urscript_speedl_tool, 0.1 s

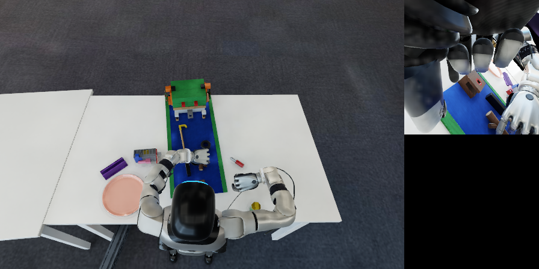R 174 1022 376, -28 82 51, 88 1 48, 36, tips -14 -73 126, -14 -122 125, -1 -83 78, 13 -85 73, 29 -88 66. L 15 1103 516, -1 99 14, 100 0 4, 39, tips 19 64 135, 18 116 134, 19 80 82, 32 83 74, 44 86 63. Camera 1119, 2 86 51, 100 -2 0

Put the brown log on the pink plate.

speedl(in_tool([0.000, 0.000, 0.000, 0.00, 0.00, 0.00]), a=5) # right
rq_move(156) # right
set_thumb([0.000, 0.000, 0.000]) # right
set_index([0.000, 0.000, 0.000]) # right
set_middle([0.000, 0.000, 0.000]) # right
set_ring([0.000, 0.000, 0.000]) # right
set_little([0.000, 0.000, 0.000]) # right
speedl(in_tool([-0.003, 0.000, 0.003, 0.02, 0.05, 0.03]), a=5) # left
rq_move(154) # left
set_thumb([0.000, 0.000, 0.000]) # left
set_index([0.000, 0.000, 0.000]) # left
set_middle([0.000, 0.000, 0.000]) # left
set_ring([0.000, 0.000, 0.000]) # left
set_little([0.000, 0.000, 0.000]) # left
